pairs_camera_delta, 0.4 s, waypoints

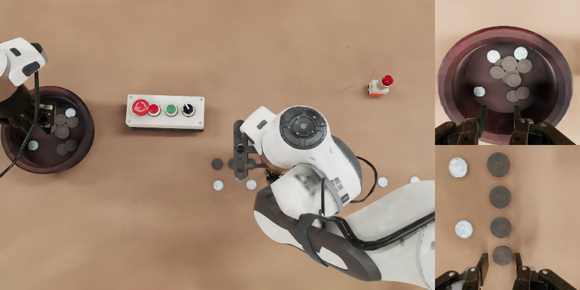R 123 42 884, -1 19 98, -1 -98 19, 39. L -385 -37 790, -2 39 92, 100 -1 2, 38. Camera 892, 2 -18 -98

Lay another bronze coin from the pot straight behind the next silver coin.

R: position x=+0 y=+0 z=+0 rotation rx=+0.1 ry=-0.1 rz=+0.0 grip=-1 | L: position x=+16 y=+2 z=+36 rotation rx=+10.9 ry=+3.6 rz=+13.2 grip=+1
